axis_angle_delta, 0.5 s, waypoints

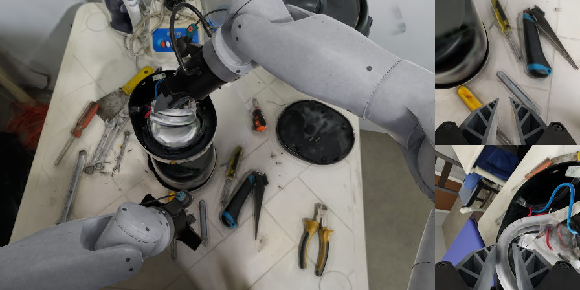R 408 118 290, -26 66 -71, 59 -47 -65, 14. L 255 62 95, 38 -24 -89, -53 -85 0, 11. Camera 102 -21 909, 37 4 -93, 12 -99 0

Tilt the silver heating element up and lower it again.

right position: 1.2 0.3 0.9; rotation: -0.09 0.99 -0.12 6.7; gripper: 0.7
left position: 0.0 0.0 0.0; rotation: -0.56 -0.43 -0.71 0.1; gripper: 1.1
